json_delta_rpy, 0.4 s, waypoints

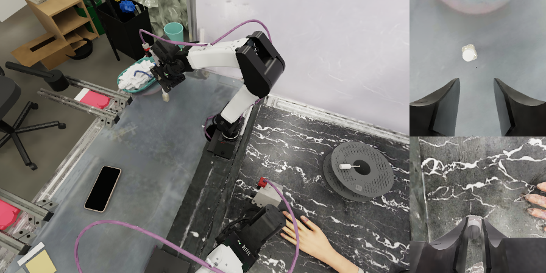R 159 52 65, 6 76 -65, 100 -9 -1, 15. L -293 384 105, -58 25 -78, 39 92 0, 41. Camera 76 -138 778, -19 46 -87, 93 37 -1

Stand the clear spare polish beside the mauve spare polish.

{"right": {"position": {"x": 0.1, "y": -2.2, "z": -1.3}, "rotation": {"roll": -0.7, "pitch": 0.5, "yaw": -0.1}, "grip": 0.52}, "left": {"position": {"x": -30.2, "y": 0.1, "z": -10.0}, "rotation": {"roll": 0.7, "pitch": 2.2, "yaw": -0.1}, "grip": 0.49}}
